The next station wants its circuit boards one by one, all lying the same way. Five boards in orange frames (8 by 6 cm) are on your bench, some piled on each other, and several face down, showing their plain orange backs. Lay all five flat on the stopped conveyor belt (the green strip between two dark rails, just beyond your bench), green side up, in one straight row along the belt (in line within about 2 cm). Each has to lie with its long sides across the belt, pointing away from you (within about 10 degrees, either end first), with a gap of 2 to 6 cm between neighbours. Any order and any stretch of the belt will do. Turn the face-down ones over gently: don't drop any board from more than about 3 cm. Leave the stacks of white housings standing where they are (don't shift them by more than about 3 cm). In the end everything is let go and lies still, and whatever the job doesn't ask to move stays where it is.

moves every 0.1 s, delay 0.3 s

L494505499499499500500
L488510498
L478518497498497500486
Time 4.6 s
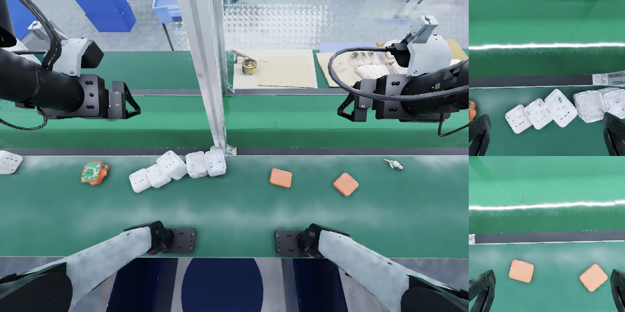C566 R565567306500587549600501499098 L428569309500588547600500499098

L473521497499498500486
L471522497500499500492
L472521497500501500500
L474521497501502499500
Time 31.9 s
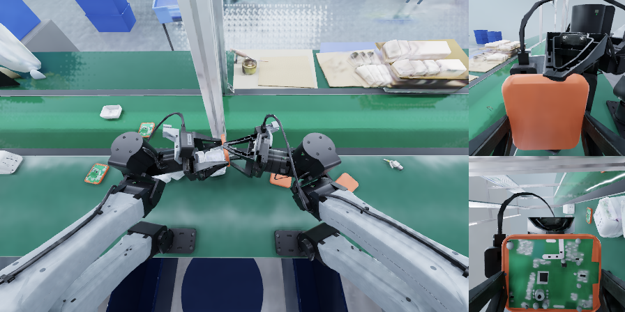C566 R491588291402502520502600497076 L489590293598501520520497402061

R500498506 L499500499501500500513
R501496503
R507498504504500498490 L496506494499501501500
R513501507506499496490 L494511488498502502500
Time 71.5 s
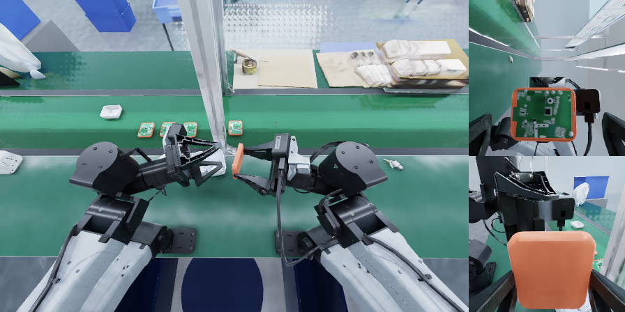C566 R499581282403506525525500597061 L488579284595503530503400500097

R500495496 L506498492498506499500
R500497497 L504498494498504499500
R501498497 L502498496499503499500
R501498498 L502498496
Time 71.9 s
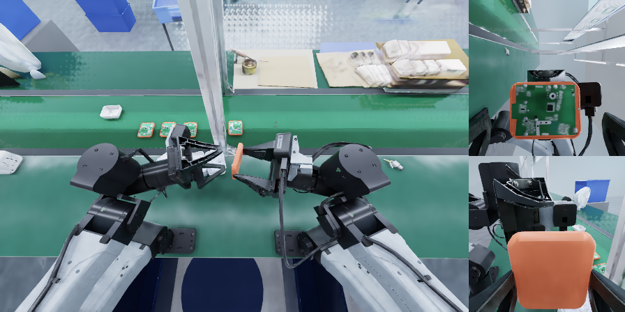C566 R498579281403503524524501597061 L489578282597501525501400500097

R501498498 L502499497
R501498498 L502499497
R501498498 L501499498
L501499498
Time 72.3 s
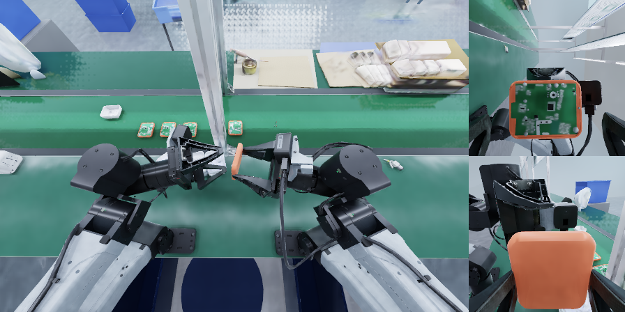C566 R498579281403503524524502597061 L490578281597501524501400501097

hold
hold
hold
hold
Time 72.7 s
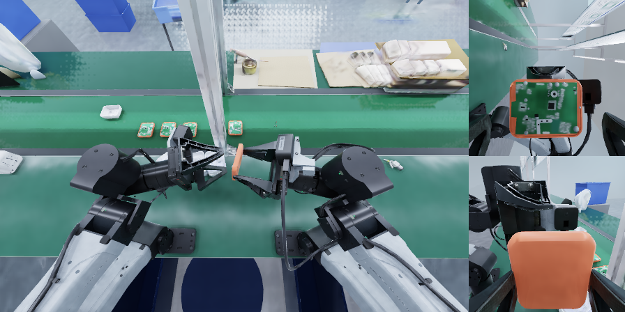C566 R498578280403502524524501597061 L490578281598500522500400501097

L507499501
L514499501501501500500
L517500504500501501500
L516500510
L512497511501497501500
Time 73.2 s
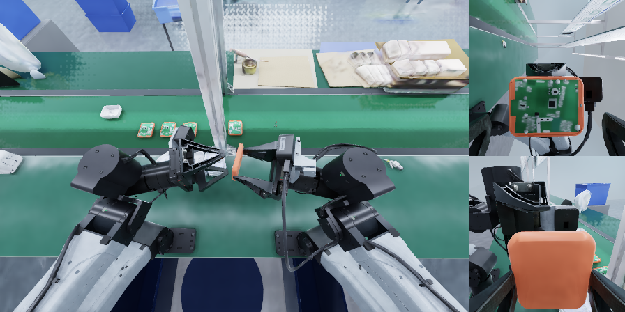C566 R498578280403501524524501597061 L492577279598500519500400500097

L509492510503496500500
L505490509504495499465
L502489509504495499465
R500497500 L501494508502496500482
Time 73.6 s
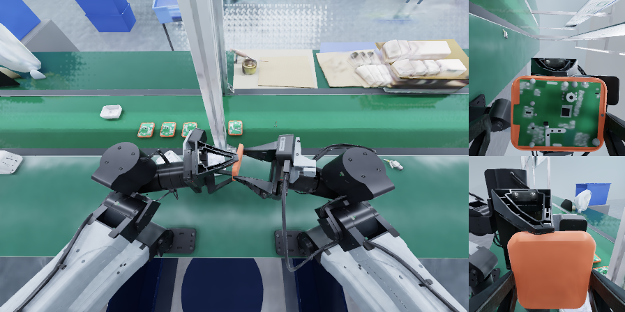C566 R498578280403502524524501597061 L497580278599502514502400504097

R500496500 L501495507501496500487
R500496500 L501495507501496500487
R500496500 L500495507501496500487
R500496500501500501519 L500495507501497500490
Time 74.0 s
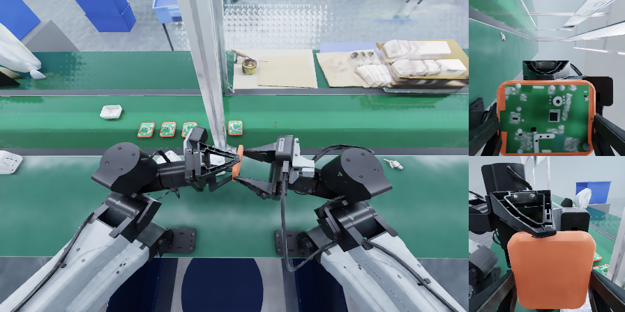C566 R498579280403502524524502597061 L498578279599501515501400501076

R500496500501500501519 L500495507501497500490
R500497500500500500512 L500495506501497500490
R501499500 L500493503
L494498501505498502490
R502499499 L487503502507496504490
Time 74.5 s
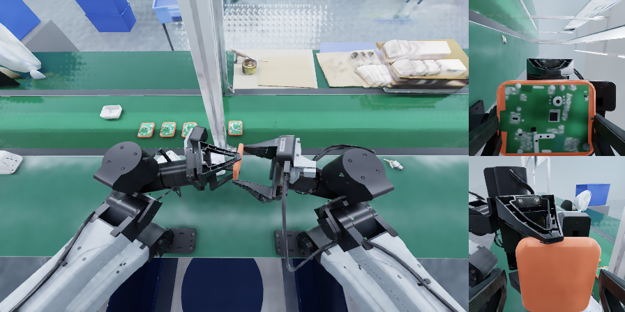C566 R498579280403501524524501597078 L498579280598501518501400502076

R503500498 L482512504512492508490
R505500499 L478517507516490510490
R505501500500501499500 L478522510519489514490
R505503500500501498500 L477527513519488516490
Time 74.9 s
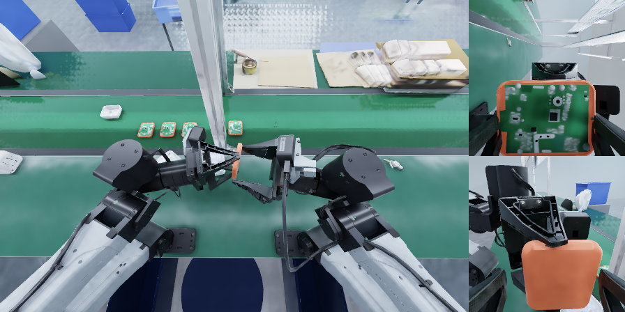C566 R498579280403501524524501597078 L496580281598505521505400502076

R505501500 L477529515518489519490
R505500501502501498500 L476528516518489520490
R504499501502501497500 L476526516517491522490
R504499501502502497500 L476523516517492523490
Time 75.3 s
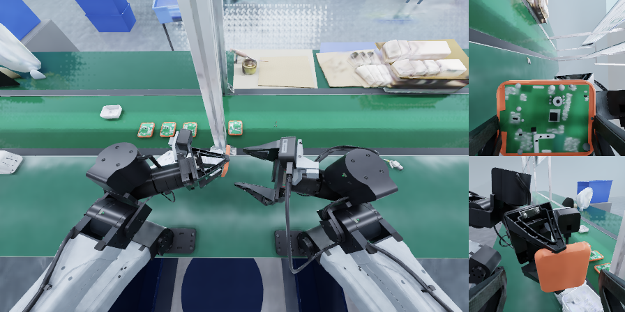C566 R500579279403503523523503597078 L490587284593516534520402491076

R504498501504502498500 L475519516516494524490
R504499502504502498500 L474517516515496525490
R504500503503502497500 L473516516513498526490
R504500502502502497500 L474515515512500527490
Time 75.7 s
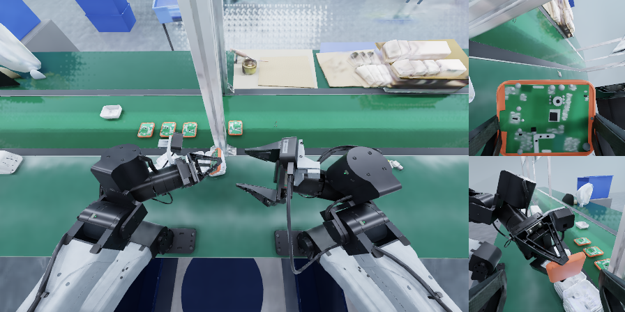C566 R501579278403505523524503597078 L482597288583532546543411484076

R504498502503502498500 L474513515511503527490
R504498501503502498500 L474512514510505527490
R504499502503502497500 L474510515508508526490
R503499502503502497500 L475508514507510526490
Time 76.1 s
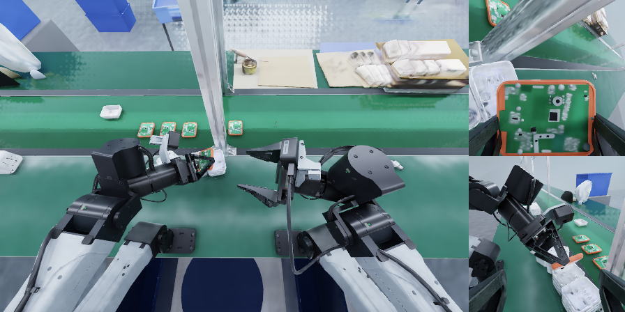C566 R501580278403508524524503597078 L474604292570550551566427480076

R504499502504502497500 L476505516506513524490
R504499502503503498500 L477505516505515524490
R504499502503503498500 L478503518505517522490
R504499503503503497500 L479502520504519520490
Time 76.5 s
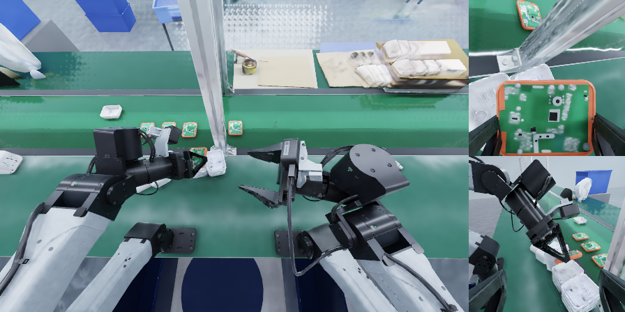C566 R502580278404510525525502597078 L467607295558565549580446476076

R504499504502503497500 L481503522503521518490
R505499504503504497500 L483504524503523517490
R505500504503504497500 L486505527503524515490
R505500504503504497500 L487506528503525513490
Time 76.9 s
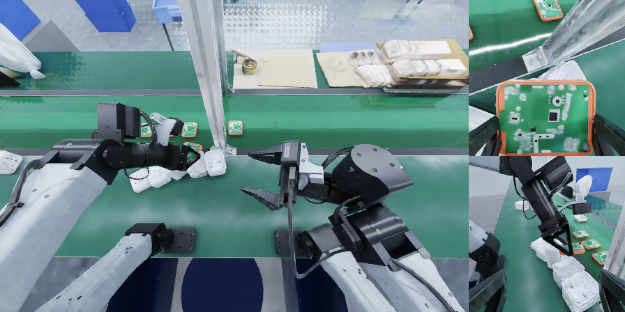C566 R502580277404512525525502597078 L459610301547580538586467462076

R505499505503504497500 L489508531502525511490
R505499504503504497500 L491510532502526509490
R505499504503504496500 L495513534502526507490
R505499504503503496500 L497516534502527506490
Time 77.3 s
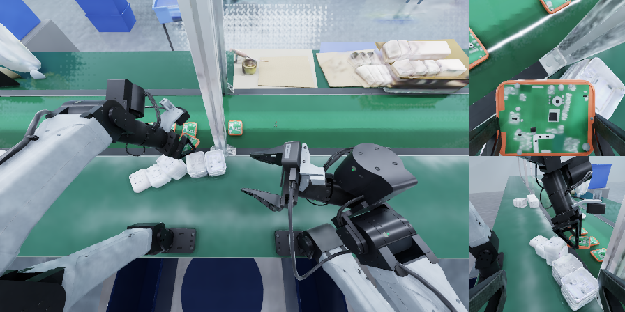C566 R503580276404514526526501597078 L454611311541587527579481442076

R505499504503503497500 L501518533502526504490
R505500504503503497500 L504520533502526503490
R505501503502503496500 L508522531503525501490
R505500503503504496500 L513524529503525500490
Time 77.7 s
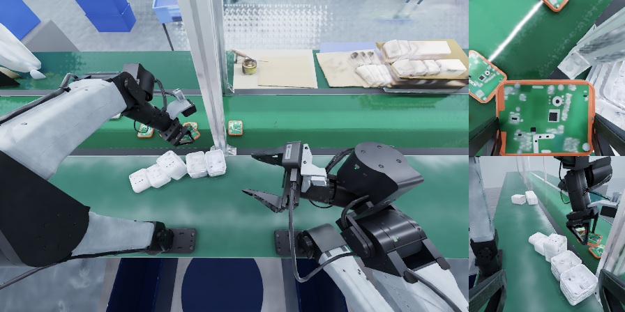C566 R504580276405517527527500596078 L452616324538591517562488423076

R505498504504504496500 L518526526502525499490
R505499504503504496500 L519527525502524498490
R505500504503503496500 L521528523502523498490
R505500504503503496500 L521528519502521497490
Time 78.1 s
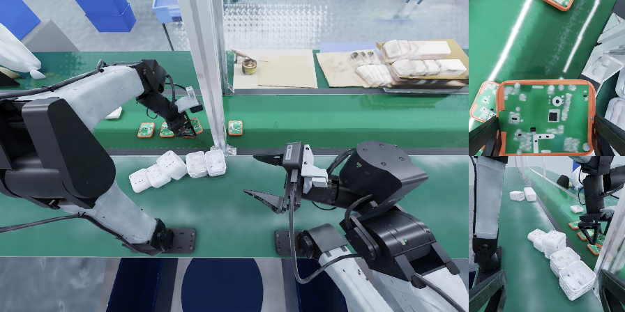C566 R505580275406520528528500596078 L453623336537592510542493409076

R504501504503503497500 L517520511501515497490
R504500504503503498500 L516518507501512496490
R504501504502503498500 L515516507501510496490
R504501503502503497500 L516517507500509495490
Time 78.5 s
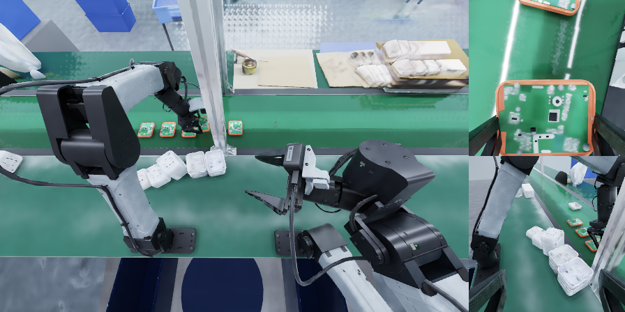C566 R506580275407523529529499596078 L459632345537593504520496402076

R504501503502503497500 L515517505499508495490
R504500504502502498500 L512512502499505495490
R503500504502502498500 L511510501499504495490
R503500503 L510509502500503495490
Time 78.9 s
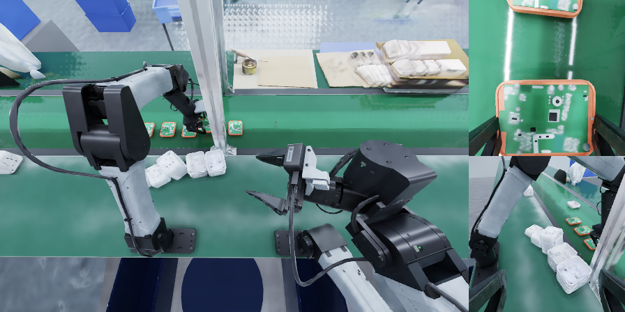C566 R506580275408524530530498595078 L461635348537593502510498401076

R502501502 L511512502499503495490
R502501502 L511513501499503495490
R501501502 L511513501499503495490
L511512501499503495490
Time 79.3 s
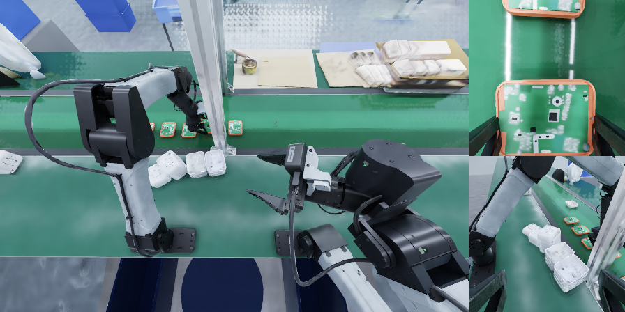C566 R507580275408525531531496595078 L463638349537593500505498400076

L509509501499502495490
L508507500499501495490
L507505499499500495490
L507505499498500495490
